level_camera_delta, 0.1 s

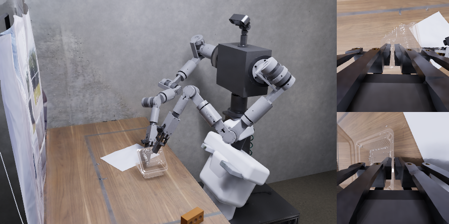R -120 887 1624, -15 83 -54, -35 47 81, 6. L -66 762 1525, -49 86 -12, -23 1 97, 8. Camera 923, 0 34 94, 100 0 0

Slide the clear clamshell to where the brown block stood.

R500500500500500500499 L500500500500500500501
